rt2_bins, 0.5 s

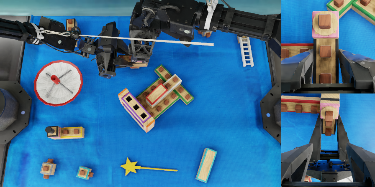R 169 25 154, 7 19 -98, -100 4 -6, 44. L 177 48 48, -1 -81 -58, -100 5 -6, 31. Camera -174 -5 791, 30 2 -95, 2 -100 -2

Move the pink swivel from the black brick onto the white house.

0 129 122 88 106 135 127 94 128 128 128 128 128 128 255
